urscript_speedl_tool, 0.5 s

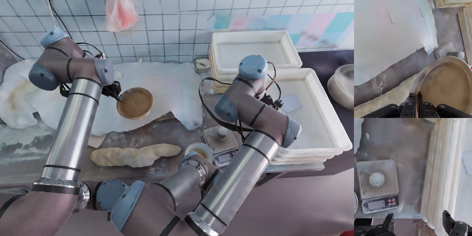R 298 701 412, 30 95 3, 93 -30 21, 74. L -247 663 482, 45 88 -11, 85 -47 -25, 6. Camera 1041, -1 86 50, 100 1 0

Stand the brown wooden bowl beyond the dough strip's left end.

speedl(in_tool([0.000, 0.000, 0.000, 0.00, 0.00, 0.00]), a=5) # right
rq_move(39) # right
speedl(in_tool([-0.050, -0.282, 0.034, 0.08, -0.06, 0.08]), a=5) # left
rq_move(255) # left
